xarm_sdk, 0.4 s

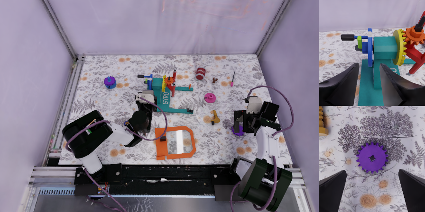R 223 -371 78, 60 3 -80, 5 -100 0, 84. L 339 80 186, 99 -7 10, -7 -100 -1, 32. Camera -194 15 965, 51 2 -86, 1 -100 -1
right.set_servo_cartesian([223.3, -371.4, 78.5, 179.9, -36.6, 2.8])
right.set_gripper_position(843)
left.set_servo_cartesian([339.0, 80.0, 185.7, -5.5, -84.0, -178.5])
left.set_gripper_position(321)

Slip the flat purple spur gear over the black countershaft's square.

right.set_servo_cartesian([223.4, -371.4, 78.7, 179.9, -36.6, 2.8])
right.set_gripper_position(847)
left.set_servo_cartesian([351.8, 78.8, 183.9, -3.6, -83.8, -180.4])
left.set_gripper_position(401)
